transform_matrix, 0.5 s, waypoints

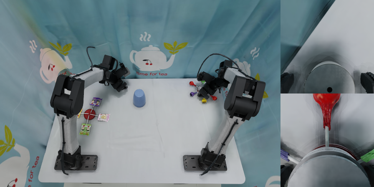R 410 -382 18, 21 27 -94, 76 -65 -2, 80. L 456 114 31, 28 -42 -86, -82 -57 1, 73. Camera -106 -8 874, 50 1 -87, 0 -100 -1
right matrix: 0.619 0.758 0.206 0.410 0.710 -0.652 0.265 -0.382 0.336 -0.018 -0.942 0.018; gripper: 0.080
left matrix: 0.494 -0.822 0.284 0.456 -0.708 -0.570 -0.417 0.114 0.505 0.005 -0.863 0.031; gripper: 0.073

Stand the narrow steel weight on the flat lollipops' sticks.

right matrix: 0.619 0.758 0.206 0.411 0.710 -0.652 0.266 -0.381 0.336 -0.018 -0.942 0.018; gripper: 0.081
left matrix: 0.497 -0.822 0.279 0.452 -0.711 -0.570 -0.413 0.117 0.498 0.007 -0.867 0.021
